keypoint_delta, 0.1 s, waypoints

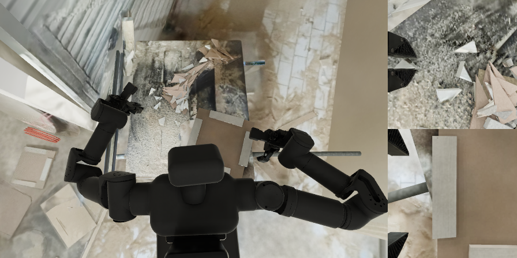R 318 1126 261, -17 98 5, 28 0 96, 108. L -299 1138 481, 32 89 33, 73 -1 -68, 18. Camera 1164, -1 95 30, 100 1 0

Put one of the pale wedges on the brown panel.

R502500500496499499499501498 L500475501485499515512498491
